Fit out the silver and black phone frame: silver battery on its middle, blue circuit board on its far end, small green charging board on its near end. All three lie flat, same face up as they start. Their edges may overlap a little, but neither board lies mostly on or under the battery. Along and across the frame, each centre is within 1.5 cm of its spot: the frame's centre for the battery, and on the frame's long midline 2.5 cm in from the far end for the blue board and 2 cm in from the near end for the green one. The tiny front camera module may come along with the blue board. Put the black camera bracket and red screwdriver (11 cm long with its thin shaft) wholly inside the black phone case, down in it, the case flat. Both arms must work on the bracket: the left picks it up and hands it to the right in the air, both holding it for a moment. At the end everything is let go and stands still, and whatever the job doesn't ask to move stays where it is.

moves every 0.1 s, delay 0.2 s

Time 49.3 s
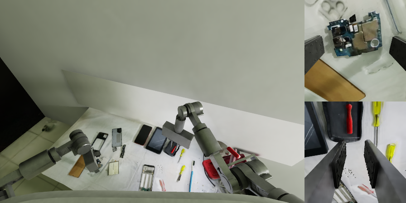C544 R537709360500600500584500445022e575642295 L417730342500600501552501414083e368649281 E500543

L501503500
L500503500
L500503500
L501502500
L500502500
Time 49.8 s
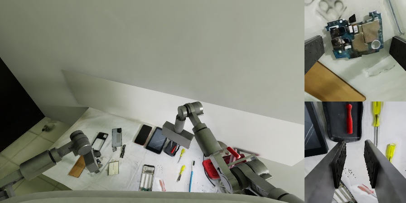C544 R537709360500600500584500445022e575642295 L417731342500600501552501414083e368649281 E500543

L500500500
hold
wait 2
L500500500500500500460
L500500499500500500460
L500500500500500500460
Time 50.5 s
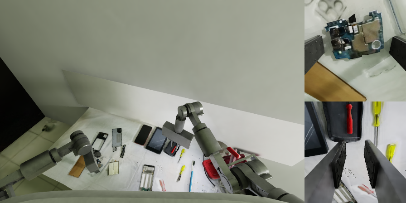C544 R537709360500600500584500445022e575642295 L417731342500600501551501414075e369650281 E500543

L500500500500500500460
L500500500500500500460
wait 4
L501491500
L501482500
L516479499500496500490
